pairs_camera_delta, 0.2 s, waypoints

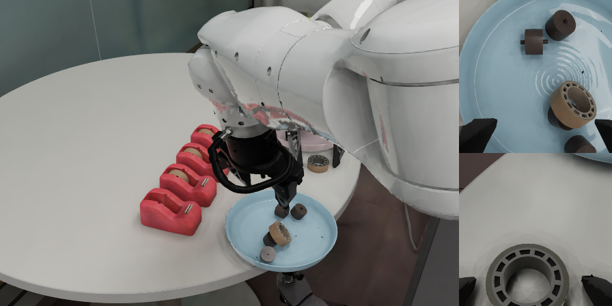R 178 18 946, -1 96 -26, -100 -1 3, 58. L 56 67 727, 17 67 72, 77 37 -52, 56. Camera 562, 0 -82 -57

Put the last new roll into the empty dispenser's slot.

R: position x=+0 y=-1 z=-1 rotation rx=-0.1 ry=+0.4 rz=+0.2 | L: position x=+4 y=-2 z=-1 rotation rx=-1.0 ry=+3.0 rz=+3.2 grip=-1
